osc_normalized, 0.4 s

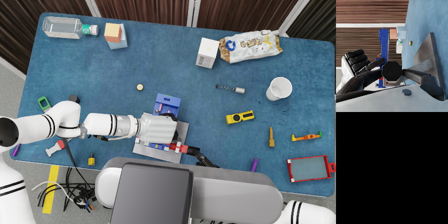R 295 -93 101, 75 66 0, 0 0 -100, 28, tips -10 75 129, -8 126 135, -15 88 81, -33 87 76, -52 92 73. L 355 21 129, 33 -4 -94, -11 -99 0, 78, tips -8 53 139, -8 146 147, 6 89 89, 23 90 84, 42 97 82. Camera 197 -20 1105, 21 3 -98, 13 -99 0

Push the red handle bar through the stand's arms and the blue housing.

[0.002, 0.015, -0.001, 0.009, 0.037, 0.001, 1.00, 0.000, 0.000, 0.000, 0.000, 0.000, 0.000, 0.000, 0.000, 0.000, 0.000, 0.000, 0.000, 0.000, 0.000, 0.000, 0.000, 0.000, 0.000, 0.004, -0.001, -0.003, 0.37, 0.000, 0.000, 0.000, 0.000, 0.000, 0.000, 0.000, 0.000, 0.000, 0.000, 0.000, 0.000, 0.000, 0.000, 0.000]
